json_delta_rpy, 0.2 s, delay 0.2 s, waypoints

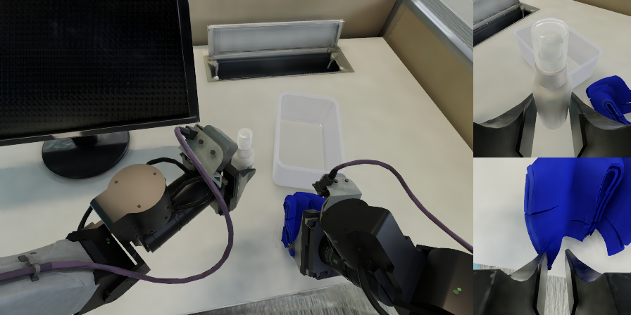R 184 -163 82, 63 25 -74, 9 -97 -24, 19. L 301 -66 189, 62 -78 -2, -78 -62 0, 36. Camera 58 -6 576, 55 -11 -83, -12 -99 6

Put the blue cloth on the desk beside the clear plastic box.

{"right": {"position": {"x": -6.7, "y": 1.7, "z": 0.1}, "rotation": {"roll": 1.0, "pitch": 1.6, "yaw": 1.1}, "grip": 0.00}, "left": {"position": {"x": 0.0, "y": 0.0, "z": -0.4}, "grip": 0.00}}
